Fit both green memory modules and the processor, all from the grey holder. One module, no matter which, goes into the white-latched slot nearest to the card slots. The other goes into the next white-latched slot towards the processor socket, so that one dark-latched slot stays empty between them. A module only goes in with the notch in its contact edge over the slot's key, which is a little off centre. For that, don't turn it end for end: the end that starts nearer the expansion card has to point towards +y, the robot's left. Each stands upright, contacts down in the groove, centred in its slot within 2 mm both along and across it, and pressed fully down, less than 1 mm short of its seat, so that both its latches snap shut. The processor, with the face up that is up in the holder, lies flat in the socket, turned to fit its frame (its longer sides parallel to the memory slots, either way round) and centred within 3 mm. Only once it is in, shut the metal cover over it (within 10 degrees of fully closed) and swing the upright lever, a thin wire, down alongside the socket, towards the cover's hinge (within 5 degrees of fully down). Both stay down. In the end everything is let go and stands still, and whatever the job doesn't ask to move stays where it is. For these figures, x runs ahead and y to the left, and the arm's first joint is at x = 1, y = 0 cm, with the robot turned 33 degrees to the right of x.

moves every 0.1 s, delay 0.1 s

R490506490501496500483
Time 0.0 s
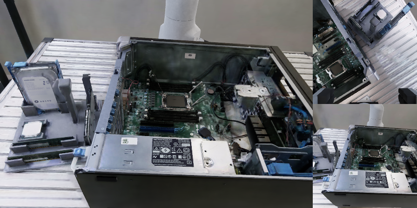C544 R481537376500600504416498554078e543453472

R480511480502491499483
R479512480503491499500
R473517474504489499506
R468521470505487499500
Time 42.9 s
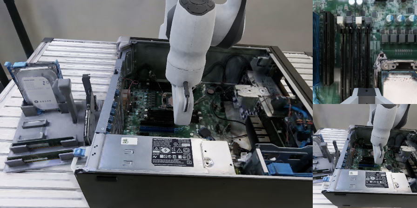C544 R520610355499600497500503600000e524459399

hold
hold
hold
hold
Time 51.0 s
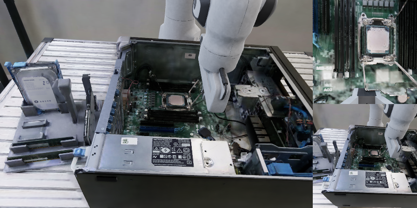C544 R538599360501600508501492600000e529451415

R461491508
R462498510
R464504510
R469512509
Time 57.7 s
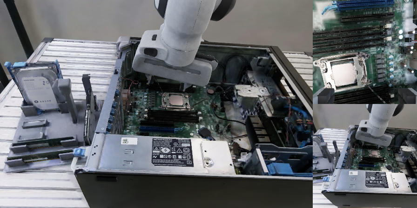C544 R512598369490598519401488511078e521450419

R494495510499492498500
R494496511499492499500
R495496511499493499500
R496496508498495498500
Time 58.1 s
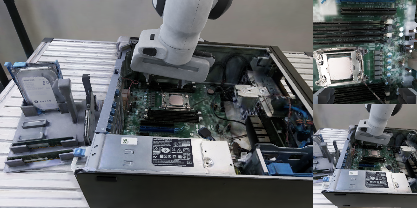C544 R511598371489597520401488504078e521449420

R497496505498496498500
R498495503497497498500
R498495502497497498500
R498495501497497498500
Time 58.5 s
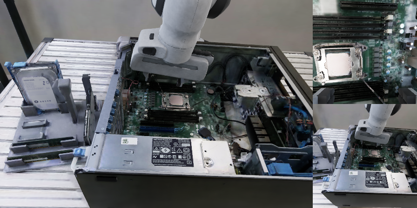C544 R510598372489597520401488502078e520449421

R498495501497498498500
R499496501498498499500
R500497501
hold
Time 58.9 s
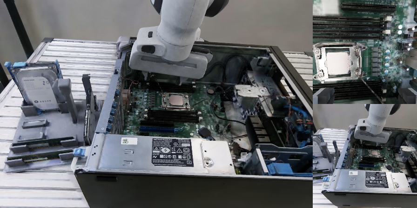C544 R510597373489598518401489501078e520449422

hold
hold
hold
hold
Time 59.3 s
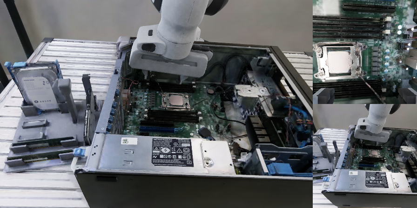C544 R510597373489598518401489500078e520448424

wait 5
R504502504
R508502509500501499500
R517501509500501498500
R524500507500501497500
R533498503499501494500
R538496501498501492500
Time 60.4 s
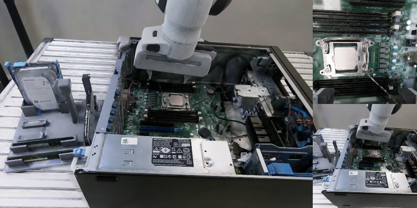C544 R514597375491598518400491500078e522448424

R540498502497500487500
R540501503496500484500
R528501503497499488500
R523505502497499487500
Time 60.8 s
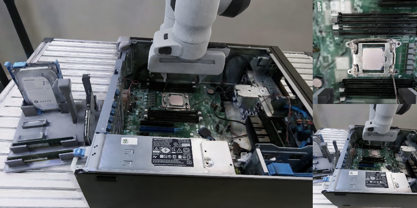C544 R525598375504599516400504502078e525448424

R520509501497499487500
R519512501497499486500
R514511500498499491500
R512513497498499493500
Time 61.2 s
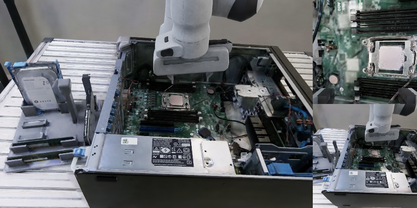C544 R530599376518598513402518501078e527449423

R511513495498499494500
R511513495498499494500
R509512495499499496500
R507512494
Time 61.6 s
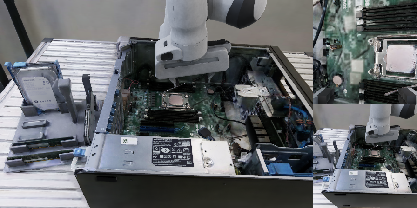C544 R533601376524597510403524500078e528450419

R506512494
R506513494
R506513495
R505511495
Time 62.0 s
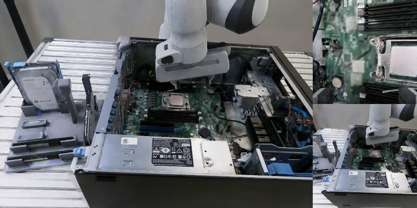C544 R533603376525596510403525500078e529451416

R504509495
R504507495
R504505495
R504504495
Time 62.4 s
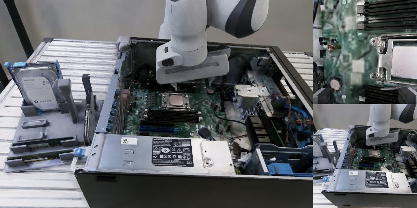C544 R534604376525596510403525500078e529452413

R503504495
R503504495
R503504495
R503504495
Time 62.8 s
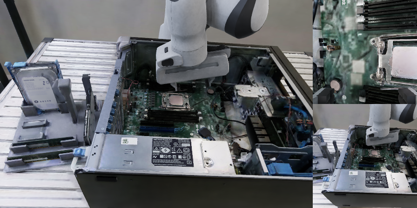C544 R534604376525596510403525501078e529452413

R503504496
R503504496
R503504496
R503504496
R503504496
R503500496
R503497496
R503487496
R503477496
R503455496
R503434500
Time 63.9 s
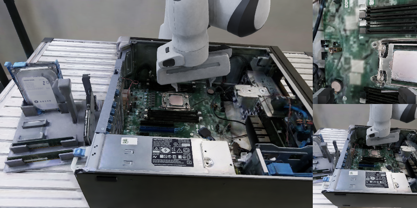C544 R534603374524596511403524498078e529451417

R501418506500503498500
R498409513500504499500
R496431518499504500500
R486436515499503501500
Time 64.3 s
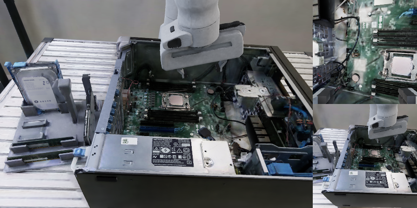C544 R536584370527596511404527498078e527446439

R478440510500503502500
R470452503502510504500
R465462495503518505500
R461477490504522505500
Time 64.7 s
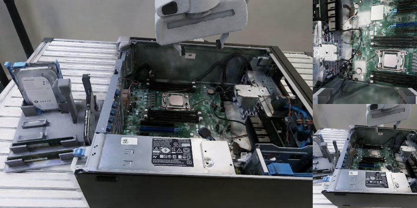C544 R530568369526596508404526501078e528447459

R459488487505522505500
R460495487505520505500
R459499484506520504500
R458501481506520504500
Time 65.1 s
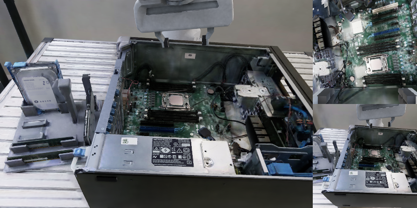C544 R519563363524597503405523520078e529447458

R456502478506520505500
R454503477505520505500
R454504476505520505500
R454504476505520505500
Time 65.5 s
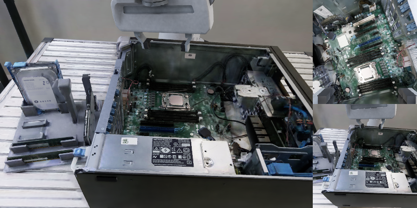C544 R507562356521598501409519538078e528446450

R454503476505520505500
R455503476505520505500
R455503476504520505500
R455503476504520505500
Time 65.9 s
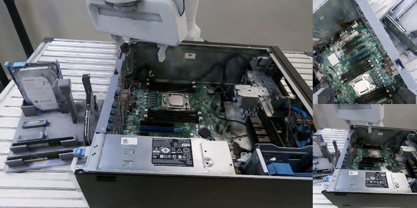C544 R494563348518598499417516554078e524446440

R454502476504520505500
R454502476505520506500
R453502475505520506500
R453502475504521506500
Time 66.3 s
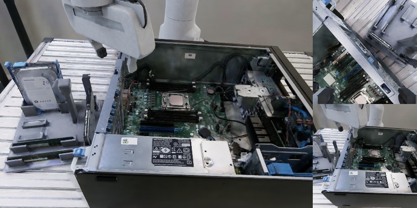C544 R482563340514599498428512568078e519447431

R454502475504521505500
R453501475504521505500
R453501475504520505500
R453500476505520506500
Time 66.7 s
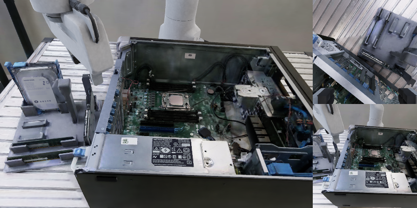C544 R469563332511599496442509581078e513450422

R453501476505521506500
R453501476505522506500
R459500479505520505500
R462503482505522505500
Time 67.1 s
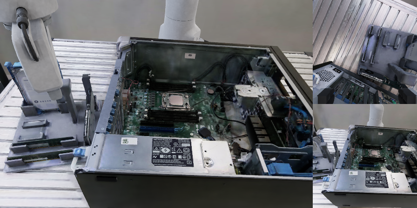C544 R456564324505600496457506590078e508453414

R465506485506523505500
R468517487506518504500
R471526488505512503500
R475530490505507502500
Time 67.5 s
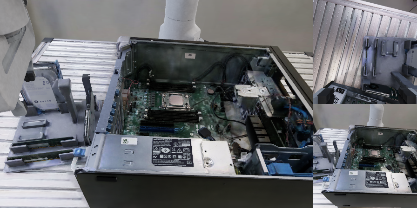C544 R447568318502600497473504596078e503458407

R480523493504505502500
R485520496503504503500
R490516498502503503500
R493514500501503503500
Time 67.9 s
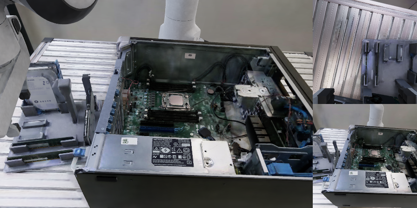C544 R443577316503600499476501597078e499464400

R494512501501503503500
R495509501501503502500
R495507502501503502500
R495505501501503502500
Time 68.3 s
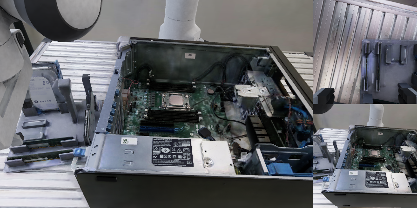C544 R442582316502600500476501597078e498466398

R495504501501503502500
R495504501501503502500
R495504501501503502500
R496501501500503502500
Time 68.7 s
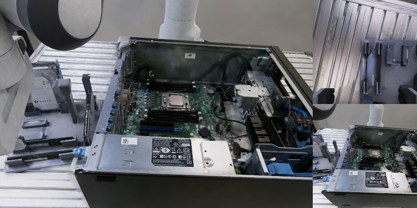C544 R442585316502600500476501597078e497467396

R496498501500503502500
R496496502500503502500
R497495502501503502500
R497494502501503502500
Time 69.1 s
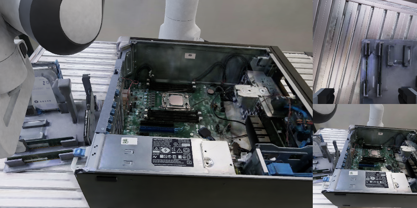C544 R442586315502600500476501597078e496468396

R497495502501503502500
R497495502501503502500
R497495503
R498496503
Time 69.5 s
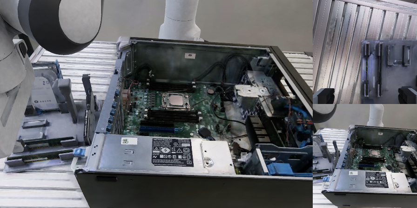C544 R441586315501600500478501598078e496468396

R500496502
R502497502
R502497501
R503498502
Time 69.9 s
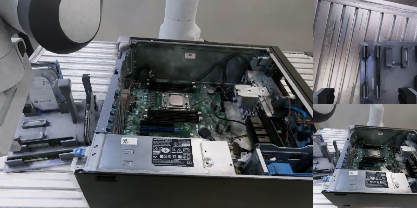C544 R441586315500600500479500598078e496468396

R503499502
R502499503
R502500503
R502500503
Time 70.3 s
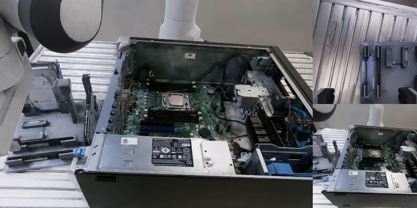C544 R441585315499600500479500598078e497468396

R502500503
R502500502
hold
hold
hold
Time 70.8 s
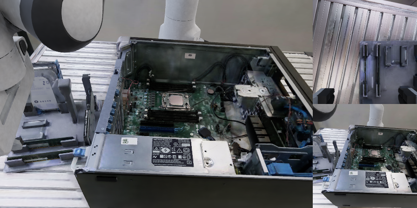C544 R441585316500600500479500598078e497467396

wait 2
R498511498500500500460
R497521497500500500460
R496532495500500500463
R495542492499500500485
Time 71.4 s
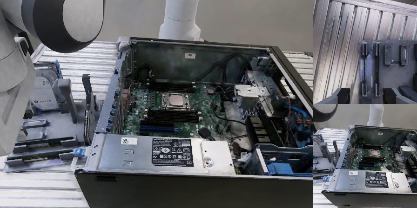C544 R442586317500600501479499598029e497468395

R493548490498500500506
R493549488
R492538487
R493534486497500500500
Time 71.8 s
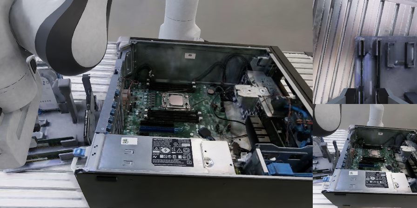C544 R442597318500600503479497598025e495472392

R493530485497500500500
R493526486496500500500
R494525486496500500500
R495524487496500500500
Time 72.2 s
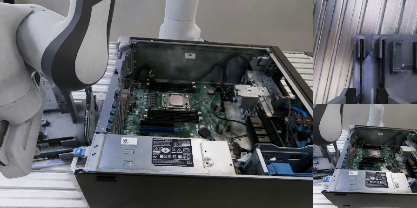C544 R441603318500600503478497598025e493476389

R495520487496500499500
R495519487496500499500
R495519487496500499500
R495518488496500499500
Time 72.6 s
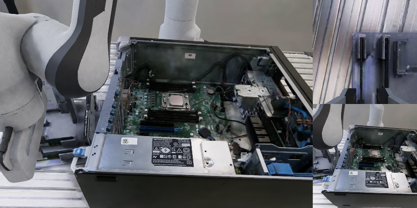C544 R441607317500600504478496598025e492478387

R496517489496500499500
R496515490496500499500
R497514491496500499500
R498512492496500499500
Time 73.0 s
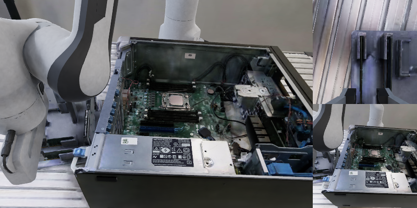C544 R441609318500600504478496597025e492479387

R498511493496500499500
R498511493496500499500
R498510493496500499500
R498510493496500499500
R498510493496500499500
R498510493496500499500
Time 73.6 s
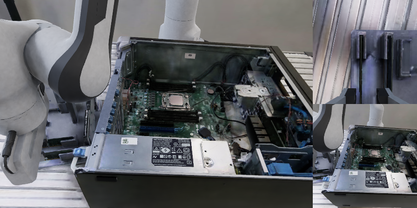C544 R442609318500600503478496598025e492480386

R498509494497500499500
R497507495
R497503496
R497501496
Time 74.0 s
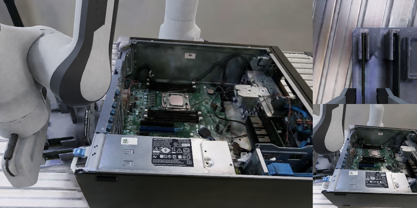C544 R442612317500600501479499598025e491481386

R498499497
R499499498
hold
hold
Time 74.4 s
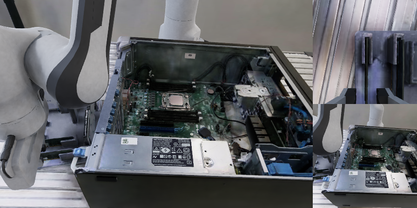C544 R441612316500600500478500598025e490482386

hold
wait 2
R501499501500500500476
R501499501500500500476
R501499501500500500493
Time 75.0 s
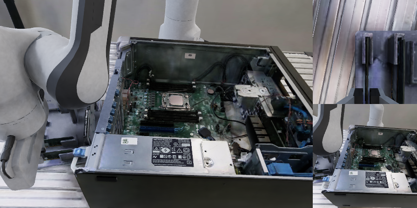C544 R441612316500600500478500598005e490482385

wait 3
R501495501
R501491501
R501486501
R501482501
R501478501
R501476502
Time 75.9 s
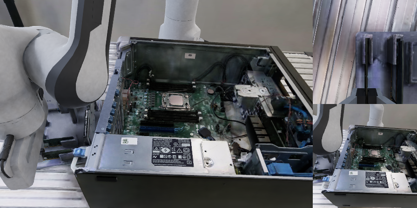C544 R441611315500600500478500598003e491481386

R502471502
R502468503
R503458504
R503450505
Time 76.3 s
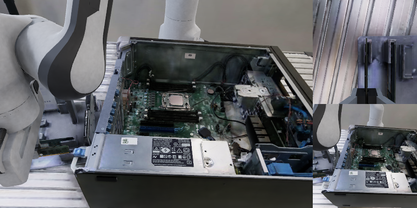C544 R440605314501600499478501598003e492478388

R504436508
R504427510
R505420512
R507418513
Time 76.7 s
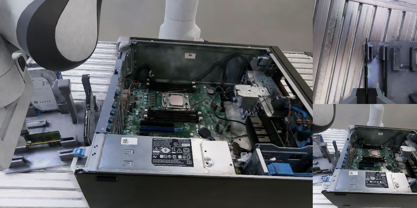C544 R440589313501600498478502598003e495471394

R520425519
R532433525503502502498
R543455530503504502498
R549473533503506502498
